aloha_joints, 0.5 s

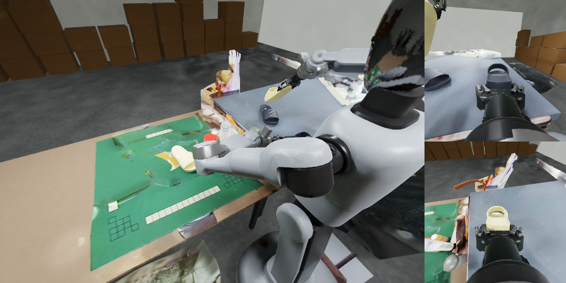R joints -115 -27 80 108 146 -25 57, 582 -369 376, 62 -16 -77, -25 -97 0, 78. L joints 9 -67 65 -84 -52 -2 30, 340 -257 163, -18 -93 -31, -98 19 0, 80. Camera -138 544 850, 67 -37 -64, -49 -87 0
[0.158, -1.168, 1.138, -1.468, -0.914, -0.039, 0.522, 0.78, -2.011, -0.466, 1.401, 1.879, 2.556, -0.443, 0.998, 0.77]

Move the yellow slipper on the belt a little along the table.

[0.202, -1.200, 1.154, -1.387, -0.882, -0.100, 0.532, 0.41, -2.011, -0.466, 1.401, 1.879, 2.556, -0.443, 0.998, 0.38]
